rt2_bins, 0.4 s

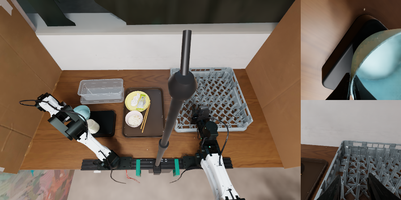R 270 -222 231, 99 12 -7, 12 -99 6, 33. L 264 537 106, 9 -15 -98, 62 -76 17, 4. Camera -140 43 1006, 51 0 -86, -1 -100 0

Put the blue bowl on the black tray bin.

0 128 128 128 128 128 128 162 128 128 119 128 128 128 255
